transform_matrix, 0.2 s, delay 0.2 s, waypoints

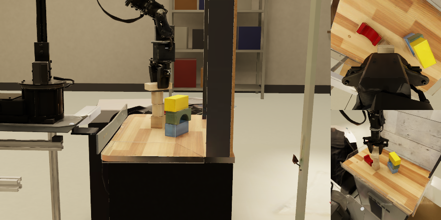R 260 65 109, 0 0 -100, 51 -86 0, 29. Camera 339 -957 242, -6 98 -19, 100 6 0
matrix: 0.861 0.509 0.001 0.260 0.509 -0.861 0.004 0.065 0.003 -0.003 -1.000 0.109; gripper: 0.029

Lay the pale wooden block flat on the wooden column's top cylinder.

matrix: 0.869 0.495 -0.009 0.256 0.496 -0.869 0.000 0.061 -0.008 -0.005 -1.000 0.104; gripper: 0.000
